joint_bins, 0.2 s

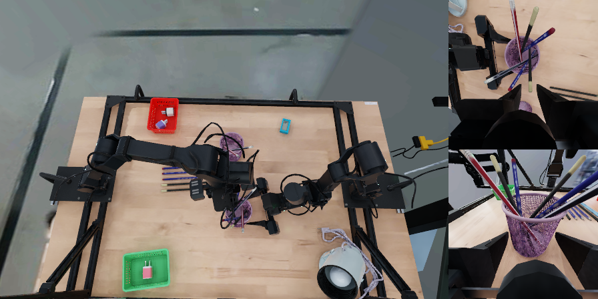R joints 14 113 23 71 1 -1, -83 -63 50, -19 91 -36, 98 20 0, 77. L joints -5 119 112 -69 0 75, -44 7 155, -2 -24 -97, -16 96 -23, 25. Camera -292 24 1036, 40 -1 -92, 2 -100 2

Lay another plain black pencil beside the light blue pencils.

128 128 128 128 128 128 119 128 130 116 141 128 131 80
